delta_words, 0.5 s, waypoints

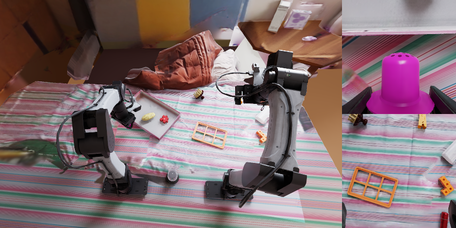R 292 532 424, 1 88 48, 100 1 -5, 98. L -239 761 454, 0 100 0, 80 0 -59, 56. Camera 842, -1 83 56, 100 2 0

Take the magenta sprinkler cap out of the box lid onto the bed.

L left 6 down 48 near 18 tipaway 0 close 16
